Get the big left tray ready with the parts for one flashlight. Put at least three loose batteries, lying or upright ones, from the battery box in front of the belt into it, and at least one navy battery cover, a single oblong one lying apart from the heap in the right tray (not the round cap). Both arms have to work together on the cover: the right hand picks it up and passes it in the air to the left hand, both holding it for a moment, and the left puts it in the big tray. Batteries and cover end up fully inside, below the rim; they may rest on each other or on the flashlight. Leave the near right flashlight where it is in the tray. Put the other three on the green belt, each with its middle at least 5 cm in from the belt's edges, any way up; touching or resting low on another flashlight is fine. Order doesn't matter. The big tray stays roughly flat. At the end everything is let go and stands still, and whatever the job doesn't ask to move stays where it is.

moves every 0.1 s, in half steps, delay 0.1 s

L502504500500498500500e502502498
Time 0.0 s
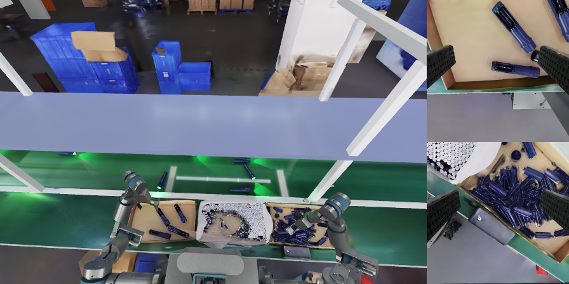C547 R602771349495598521582492556092e643746306 L401782375500600499600500493093e381751332

L506516500500490502500e512512493
L512530503502482504500e521522485
L518540503506476506500e531532479
L522548503508470508500e539538470
L524554501508464508500e544542464
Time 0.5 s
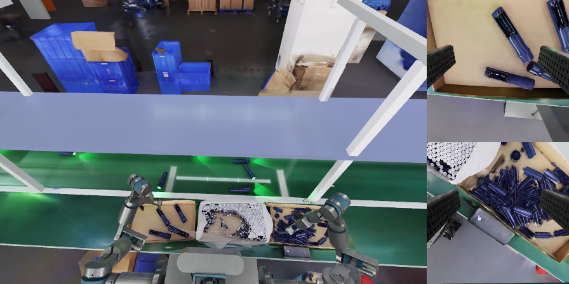C547 R602771349495598521582492556092e643746306 L404788377497600504600502508093e386755328

L526554501510462506500e550544458
L528550499512462505500e552542454
L526546495514460505500e554540450
L524540493514462505500e552536450
L520532491512464503500e548530452
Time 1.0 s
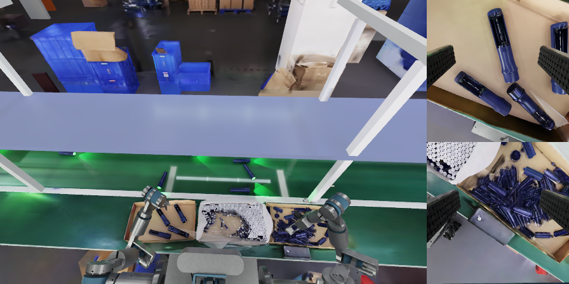C547 R602771349495598521582492556092e643746306 L410800378489599513590504543093e398766318

L516524491512468503500e544524456
L512518491512474503500e536520460
L510512490508482502500e527514469
L506508492504488500500e517508483
L502504496e506502494
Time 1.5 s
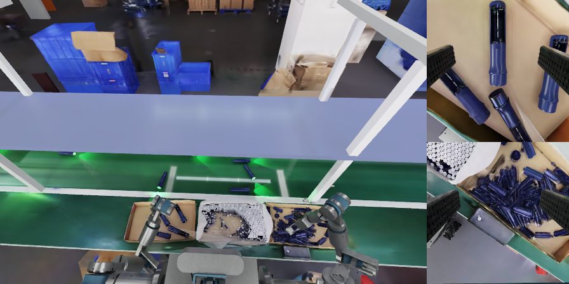C547 R602771349495598521582492556092e643746306 L414805377483596520577500564093e407771308

hold
hold
hold
hold
L498512500498500500460
L496524502500502500460
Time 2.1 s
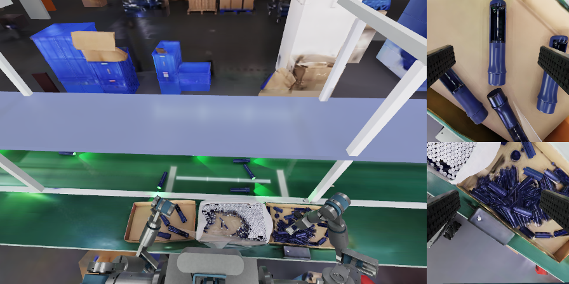C547 R602771349495598521582492556092e643746306 L414806377483596521576499565088e408771307

L496528504500502500464
L496528502500502502484
L496528504
L496522502e482502495
L496520502e482502497
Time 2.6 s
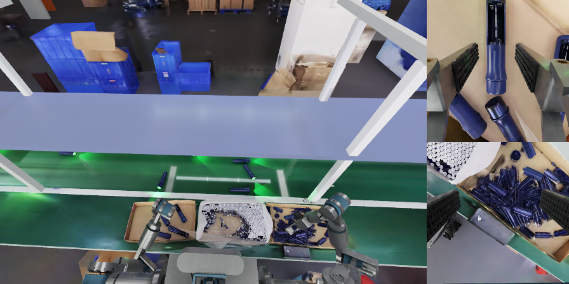C547 R602771349495598521582492556092e643746306 L413812378483596521577499564045e405773303

L496524504
L496528504
L494528504
L496522502
L496516502
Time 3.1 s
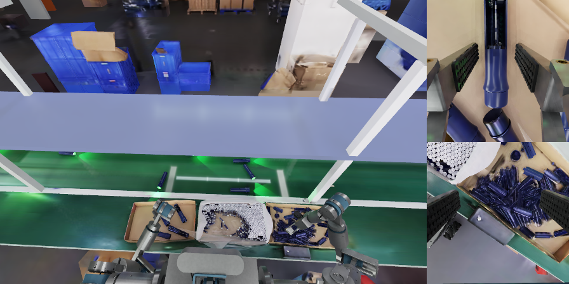C547 R602771349495598521582492556092e643746306 L412819380483596521577500563045e402774301

L498512502
L498506500498500500460
L500502498498500500460
L500500500500500500466
L500500500500500500472
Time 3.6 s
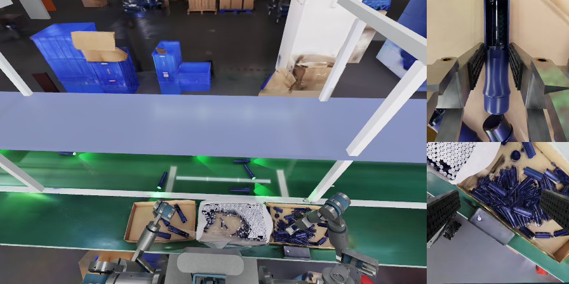C547 R602771349495598521582492556092e643746306 L412821380483596520577500564028e402773301

L500502500500500500472
L500500500500500500472
L500454498
L500410500
L503398526
L504400548
L505414572
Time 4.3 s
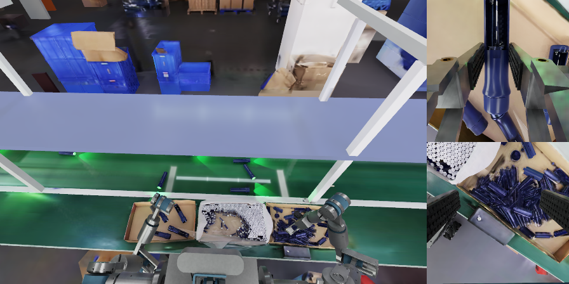C547 R602771349495598521582492556092e643746306 L412805382483596520577501564028e405769311

L506432586
L504460554
L503488514e491490514
Le488498503
hold
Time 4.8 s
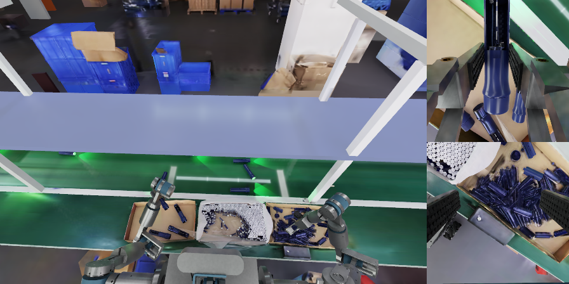C547 R602771349495598521582492556092e643746306 L413793395483596520577500564028e407760326

hold
hold
L500502510500504500490e498498502
L506508534500512500490e496492510
L511516566500524502490e493484520
L514524591502534504490e489476529
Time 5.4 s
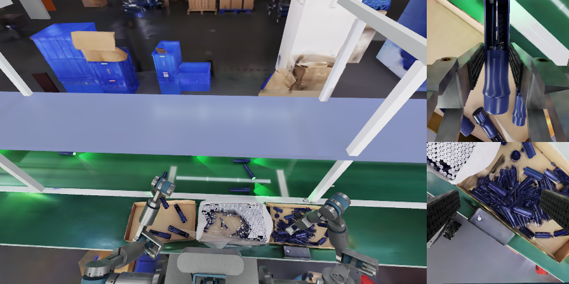C547 R602771349495598521582492556092e643746306 L414795399484596521582501558028e406758328

L515532607502540504490e487470533
L513538616502544502490e488464537
L509540618502544500490e488460539
L507540610502540500490e488458539
L503538602504536498490e488458535
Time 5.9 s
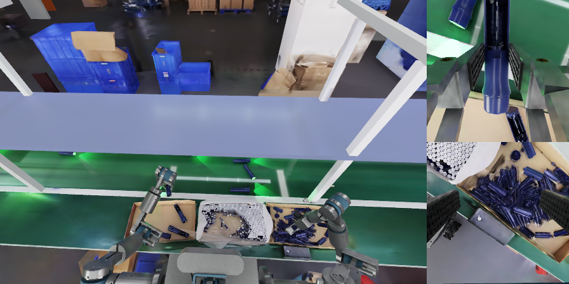C547 R602771349495598521582492556092e643746306 L417805428492596528598502521028e403750336

L498532588506532496490e487464529
L495526572506526496490e489468523
L494518552506518498490e491476518
L495510530504510500490e494486510
L497504512e498494504
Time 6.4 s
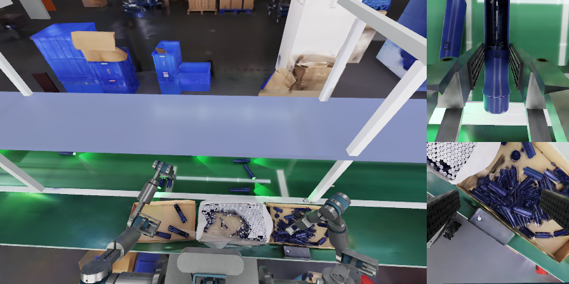C547 R602771349495598521582492556092e643746306 L417812447501594533600500496028e401742343

hold
hold
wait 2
L500512500
L500524500
L500528500
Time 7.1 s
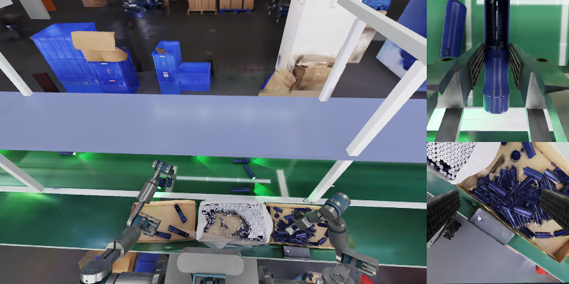C547 R602771349495598521582492556092e643746306 L417813449501594534600500495028e401741343

L500528500
L500518498
L500512498
L500512500
L500508500500500500516
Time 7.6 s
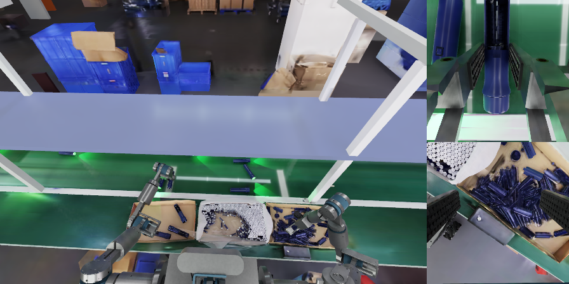C547 R602771349495598521582492556092e643746306 L416818449501594534600500496028e401742343

L500502500500500500516
L500500500500500500515
hold
hold
hold
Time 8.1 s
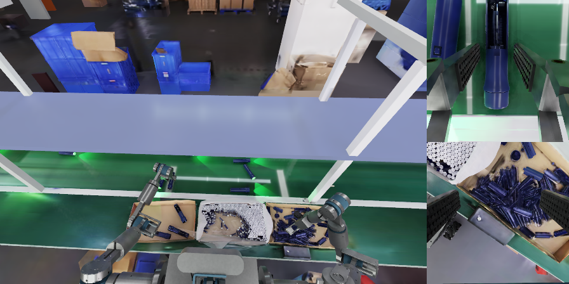C547 R602771349495598521582492556092e643746306 L416819449501594534600500496042e401743342

hold
L500460494
L499420486
L512418457500484500513
L525428429502466500513
L520464451500480500509
L503502484
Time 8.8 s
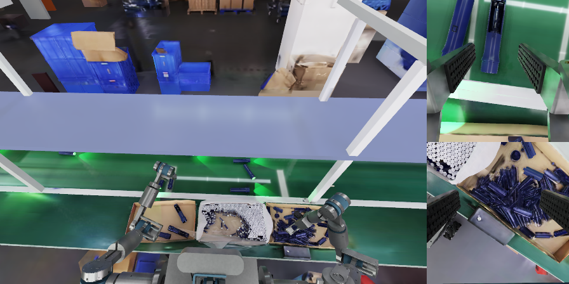C547 R602771349495598521582492556092e643746306 L419802439497594534600500509053e403746340

hold
hold
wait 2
L502502494e500506496
L511506473498494502500e505514488
L522510451498486506500e511526479
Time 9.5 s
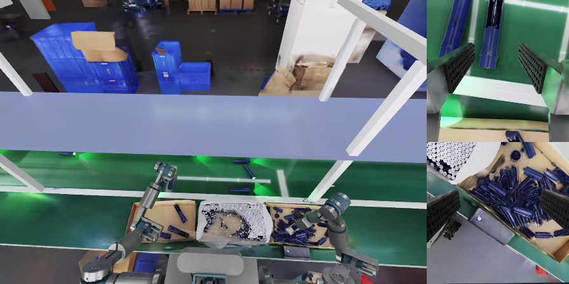C547 R602771349495598521582492556092e643746306 L420802437496594533599501511054e405748338

L535518424498482508500e519536467
L542518406498480508500e522544459
L549514390498476506500e526544453
L551508384502472504500e528544449
L553506378504472502500e529544443
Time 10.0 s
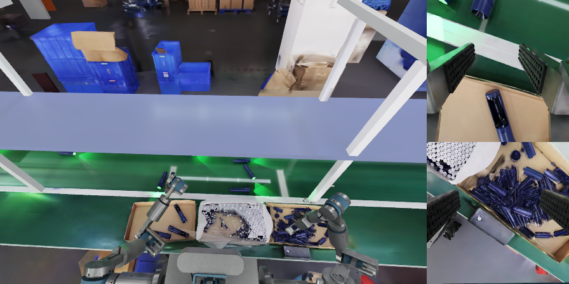C547 R602771349495598521582492556092e643746306 L430805414484594530595506532054e410757329

L551502378504472498500e527540443
L545496386504474494500e526534447
L534494404504478494500e522526453
L525496425502482494500e516520463
L514498455500488496500e511510477
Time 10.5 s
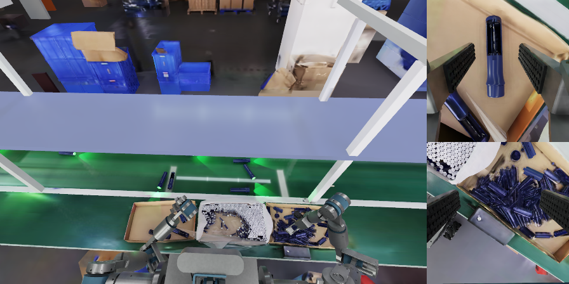C547 R602771349495598521582492556092e643746306 L441805385480593529584501554054e416766316

L505500484e504504492
hold
hold
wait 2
L498512502500502500493
L496522506500502500493
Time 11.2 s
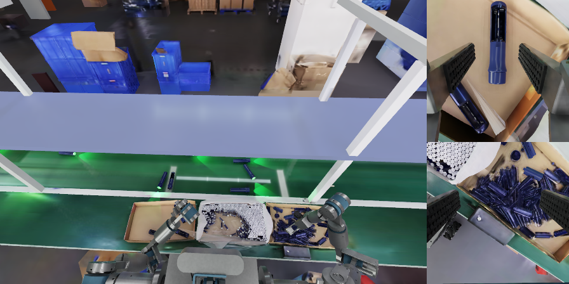C547 R602771349495598521582492556092e643746306 L442805382480594528582500557053e417767314

L494526506500502500494
L494526506e466502504
L494528506e462500508
L492530504
L496516504
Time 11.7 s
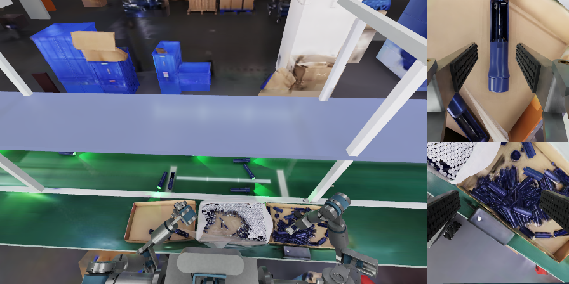C547 R602771349495598521582492556092e643746306 L441812383481594529583500556047e411768314

L496518504
L496524506
L494526506e476502501
L494526508e474500503
L494522506
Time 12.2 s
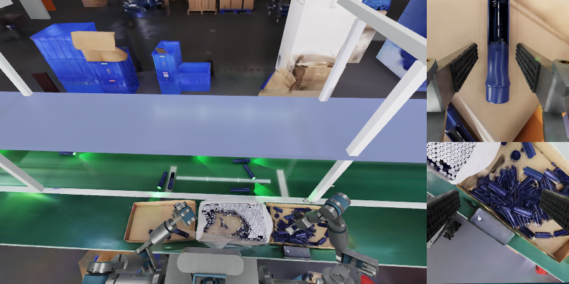C547 R602771349495598521582492556092e643746306 L440818384481594528583500556047e408769313

L496516504
L498512504
L498506502500502500460
L498502500500502500460
L500500500500500500465
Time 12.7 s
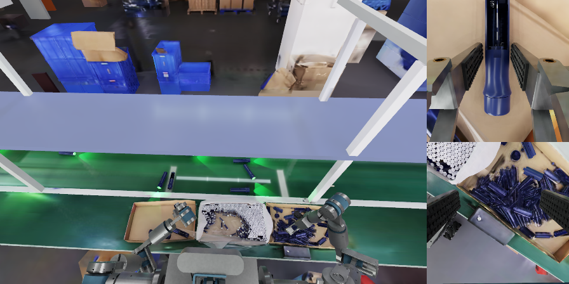C547 R602771349495598521582492556092e643746306 L439821386481594529583500555031e406769313

L500500500500500500472
L500500500500500500472
L500500500500500500472
L500454500
L500410500
L499398524
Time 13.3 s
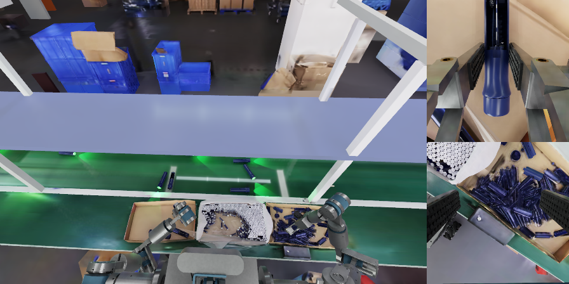C547 R602771349495598521582492556092e643746306 L439815385480594528583501555028e407767316

L498400546
L497414570
L498430586e500432580
L496464552e492458548
L497486516
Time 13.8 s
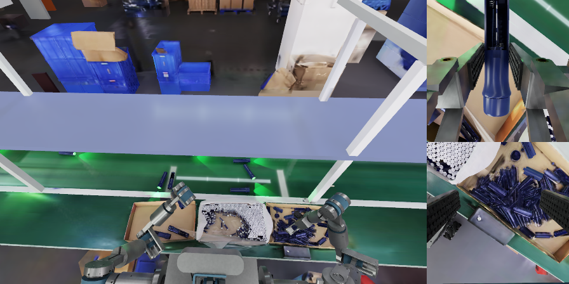C547 R602771349495598521582492556092e643746306 L439793400481594529583500555028e411755332

hold
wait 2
L502504506500502500490e498500500
L505512524498510500490e496494506
L508522548498522502490e491488512
L507530568498528502490e487484517
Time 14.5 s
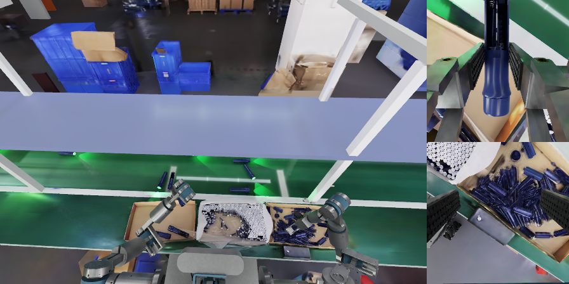C547 R602771349495598521582492556092e643746306 L439795404482594529587501550028e410753334

L506538580496534502490e485478521
L504542590496536500490e483474523
L498544594498536498490e481474523
L492542590500536498490e481474521
L488538587502532496490e481474521
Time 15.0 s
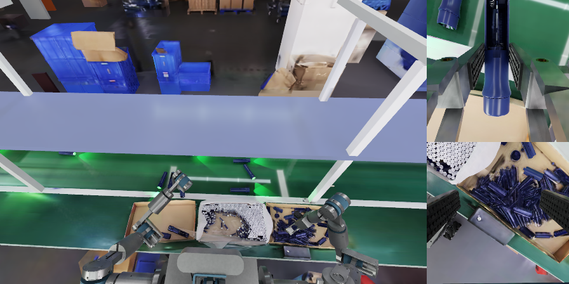C547 R602771349495598521582492556092e643746306 L440806427492595531598503518028e406747340

L485532577504526496490e483476519
L483526565504522496490e485480515
L486516549504516498490e489484513
L491508528504508498490e494490506
L496502510e498496502
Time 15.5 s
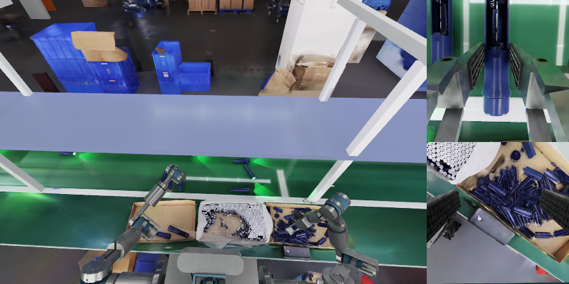C547 R602771349495598521582492556092e643746306 L437813443501594535600500496028e402742344

hold
hold
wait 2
L500512500
L500524500
L500528500
